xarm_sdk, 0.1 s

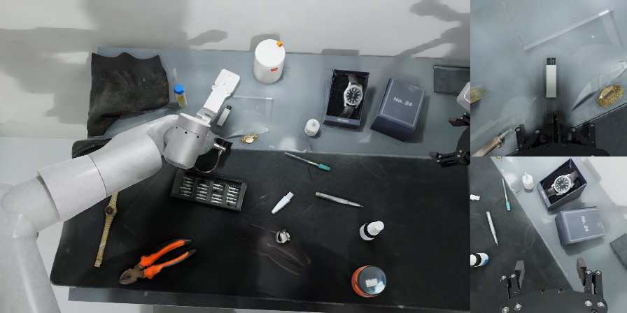R 460 -391 202, 29 50 -82, 86 -50 0, 71. L 504 52 9, 32 -13 -94, -38 -92 0, 4. Camera 142 -10 1208, 26 1 -97, 4 -100 0
right.set_servo_cartesian([459.8, -390.6, 202.2, 179.7, -35.2, 60.0])
right.set_gripper_position(850)
left.set_servo_cartesian([503.5, 52.4, 9.4, -179.9, -20.2, -22.7])
left.set_gripper_position(54)

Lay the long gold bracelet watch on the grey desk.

right.set_servo_cartesian([460.0, -390.7, 202.3, 179.8, -35.2, 60.0])
left.set_servo_cartesian([504.0, 53.4, 10.8, -180.0, -20.2, -22.7])
left.set_gripper_position(121)
